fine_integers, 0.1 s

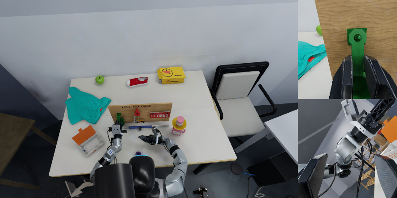R 290 11 151, 1 90 43, 52 36 -77, 60. L 409 158 171, 100 0 -7, 0 -100 0, 14. Camera -82 -23 1177, 55 -2 -84, -5 -100 -1
29021,1084,15101,-10993,-2990,-4971,6027,40943,15759,17134,-22953,-23,-21371,1424

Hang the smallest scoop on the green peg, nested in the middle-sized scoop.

29024,1084,15107,-10984,-2993,-4969,6052,41134,15663,17006,-22954,-6,-21366,0
